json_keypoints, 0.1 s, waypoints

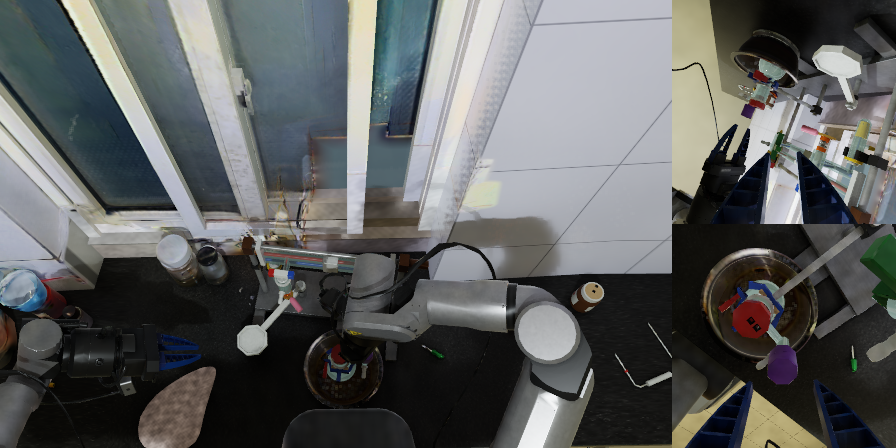R 316 -72 232, 0 0 -100, 73 -69 0, 49. L 317 277 230, 12 -86 -50, 85 35 -39, 21. Camera 45 -24 1316, 45 1 -89, -1 -100 -2
{"right": {"points": [315.7, -72.2, 352.2, 290.7, -48.0, 232.3, 340.8, -95.2, 232.1]}, "left": {"points": [301.8, 380.4, 289.8, 333.8, 284.6, 222.0, 299.5, 270.3, 238.0]}}

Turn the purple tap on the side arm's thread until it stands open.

{"right": {"points": [313.8, -71.5, 306.2, 289.4, -46.8, 186.2, 338.1, -96.4, 186.2]}, "left": {"points": [301.6, 381.3, 290.0, 334.0, 285.6, 222.0, 298.9, 271.0, 238.4]}}
